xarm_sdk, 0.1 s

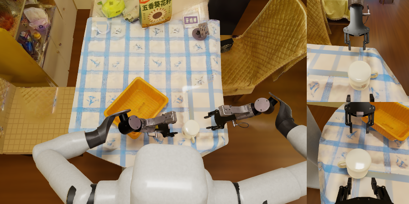R 316 -235 117, -8 76 -65, 99 13 2, 44. L 291 -68 112, 10 -76 -64, -99 -13 0, 45. Camera 33 38 1174, 34 -1 -94, -1 -100 1
right.set_servo_cartesian([315.6, -235.3, 116.7, 178.0, -49.5, 99.0])
right.set_gripper_position(528)
left.set_servo_cartesian([290.8, -67.5, 111.7, -179.7, -50.1, -82.7])
left.set_gripper_position(539)

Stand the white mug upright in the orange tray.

right.set_servo_cartesian([313.3, -241.4, 108.2, 179.3, -49.9, 98.2])
right.set_gripper_position(527)
left.set_servo_cartesian([288.4, -77.0, 108.5, -180.1, -50.1, -82.6])
left.set_gripper_position(533)
